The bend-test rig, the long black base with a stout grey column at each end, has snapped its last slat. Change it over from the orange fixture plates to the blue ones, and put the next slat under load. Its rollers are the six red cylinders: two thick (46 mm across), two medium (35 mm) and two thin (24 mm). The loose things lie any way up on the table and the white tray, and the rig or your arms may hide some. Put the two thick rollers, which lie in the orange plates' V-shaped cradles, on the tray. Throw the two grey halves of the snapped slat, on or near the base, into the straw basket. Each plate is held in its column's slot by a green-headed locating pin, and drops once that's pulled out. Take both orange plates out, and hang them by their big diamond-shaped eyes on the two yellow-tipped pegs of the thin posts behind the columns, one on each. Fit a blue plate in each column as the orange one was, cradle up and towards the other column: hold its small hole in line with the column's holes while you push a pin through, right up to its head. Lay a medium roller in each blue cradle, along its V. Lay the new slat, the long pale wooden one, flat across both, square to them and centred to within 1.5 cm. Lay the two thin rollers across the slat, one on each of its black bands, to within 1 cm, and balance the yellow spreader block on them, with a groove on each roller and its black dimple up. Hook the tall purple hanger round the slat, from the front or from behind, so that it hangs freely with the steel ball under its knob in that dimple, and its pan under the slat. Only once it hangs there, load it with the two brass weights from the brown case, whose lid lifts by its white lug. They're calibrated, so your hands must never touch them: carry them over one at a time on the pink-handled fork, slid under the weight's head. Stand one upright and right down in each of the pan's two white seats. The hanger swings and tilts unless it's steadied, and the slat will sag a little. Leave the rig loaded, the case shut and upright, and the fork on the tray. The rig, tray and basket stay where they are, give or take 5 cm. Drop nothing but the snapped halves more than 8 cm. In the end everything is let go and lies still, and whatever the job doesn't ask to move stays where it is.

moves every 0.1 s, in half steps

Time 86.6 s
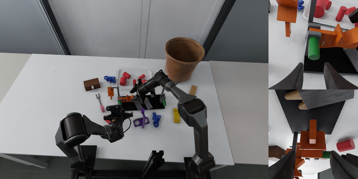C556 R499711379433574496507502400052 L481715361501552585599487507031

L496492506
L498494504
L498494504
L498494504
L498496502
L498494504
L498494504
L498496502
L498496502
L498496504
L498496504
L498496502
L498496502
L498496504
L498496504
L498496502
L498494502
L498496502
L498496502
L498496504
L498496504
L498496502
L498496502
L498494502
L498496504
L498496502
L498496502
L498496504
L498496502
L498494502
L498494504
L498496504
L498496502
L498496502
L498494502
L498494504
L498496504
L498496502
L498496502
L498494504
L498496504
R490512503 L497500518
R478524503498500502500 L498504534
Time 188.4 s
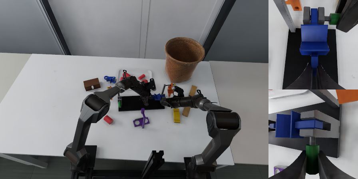C556 R549719371439573532579561510017 L531717380559580506508501400007

R507496514506506500500
R509494520506506498500
R509492526506506498500
R510492530506508498500
R510492534506508498500
R510490540506508498500
R508492538506506498500
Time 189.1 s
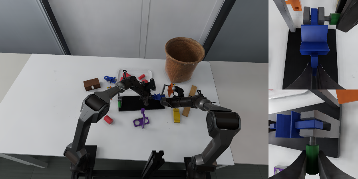C556 R549719371439573532578561510017 L531717380559580506508501400007

R506494536506506498500
R506494536506506500500
R506494536506506500500
R506492536506506500500
R506492534506506498500
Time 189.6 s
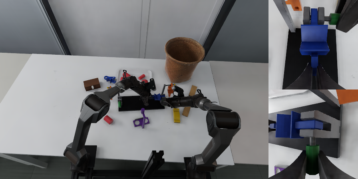C556 R549719371438573530578562511017 L531717380559580506508501400007

R506494534508508498500
R506494536508508498500
R508494536508508498500
R508494536508508498500
R508494536508508498500
R508492536508508498500
R508492536508508498500
R508494536508508498500
R508494528508508498500
R507496520506508498500
R509498514506508498500
R509500510506508498500
R509498516506508498500
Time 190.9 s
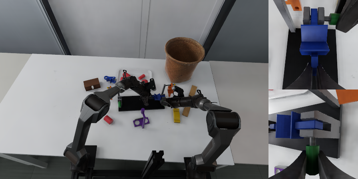C556 R549719371439572532578562510017 L531717380559580506508501400007

R509494520506508498500
R511494525508508498500
R510492532508508498500
R510492534506506498500
R510492538506506498500
